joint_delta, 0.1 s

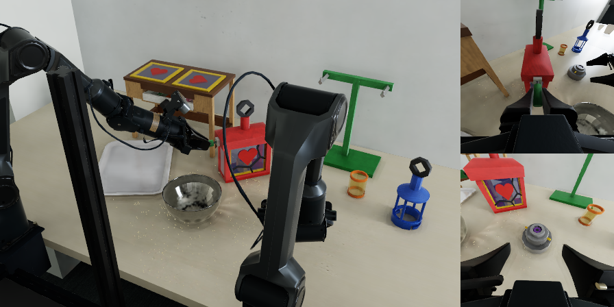R joints 1 103 -14 -29 -54 5, 319 -232 50, 77 34 -55, 40 -92 -1, 98. L joints -25 106 -48 44 -27 -32, 387 35 117, 59 -63 -51, -72 -69 3, 15. Camera -442 -448 706, 75 37 -54, 44 -90 0

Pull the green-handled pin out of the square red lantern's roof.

R500500500500500500501 L513474545491483520485
